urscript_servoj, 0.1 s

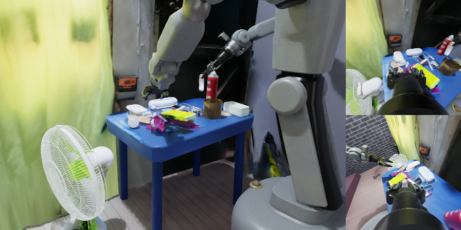R joints 17 45 -73 104 88 -20 -2, 455 67 199, 24 74 -63, 83 -49 -26, 24. L joints -12 -4 83 -97 -74 -7 11, 473 370 136, 69 -40 -60, -48 -87 3, 66. Camera -444 1125 448, 69 -66 -31, -69 -73 1
servoj([0.2910, 0.7847, -1.2677, 1.8226, 1.5323, -0.3501, -0.0373]) # right
rq_move(194) # right
servoj([-0.2074, -0.0715, 1.4543, -1.7002, -1.2960, -0.1167, 0.1884]) # left
rq_move(89) # left

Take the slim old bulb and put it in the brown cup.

servoj([0.2967, 0.7432, -1.3028, 1.9199, 1.4609, -0.3581, 0.0480]) # right
rq_move(255) # right
servoj([-0.2034, -0.0843, 1.4579, -1.6350, -1.3209, -0.0880, 0.1955]) # left
rq_move(87) # left
